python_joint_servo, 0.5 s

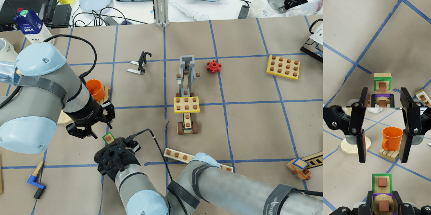R joints 140 -67 125 -199 -102 8, 349 166 154, 64 46 -62, 58 -81 0, 31. L joints -94 -84 -115 -77 85 -38, 385 191 200, -12 -8 -99, 58 -82 -1, 49. Camera 177 -20 802, 42 4 -91, -2 -100 -5
right.servo_j([2.439, -1.178, 2.188, -3.471, -1.774, 0.144])
right.gripper.move(0.031)
left.servo_j([-1.635, -1.466, -2.012, -1.336, 1.481, -0.671])
left.gripper.move(0.049)

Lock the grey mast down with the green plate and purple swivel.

right.servo_j([2.294, -1.276, 2.230, -3.338, -1.739, 0.145])
right.gripper.move(0.000)
left.servo_j([-1.634, -1.465, -2.008, -1.341, 1.481, -0.671])
